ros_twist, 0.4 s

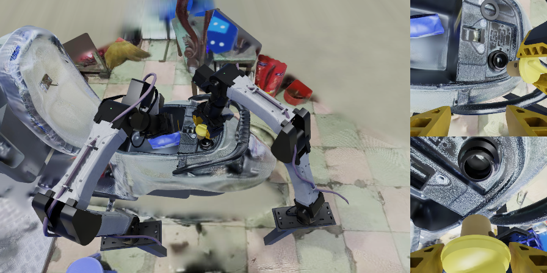R 295 20 841, -15 37 -92, -86 -51 -6, 51. L 272 141 902, 34 -38 -86, -9 -93 37, 46. Camera -162 44 1563, 51 -3 -86, -10 -99 -2

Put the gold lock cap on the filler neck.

right_twist: {linear: {x: -0.003, y: -0.015, z: -0.025}, angular: {x: -0.21, y: -0.14, z: 0.04}}
right_gripper: {position: 0.011}
left_twist: {linear: {x: 0.018, y: 0.099, z: -0.024}, angular: {x: 0.53, y: -0.32, z: -0.51}}
left_gripper: {position: 0.048}
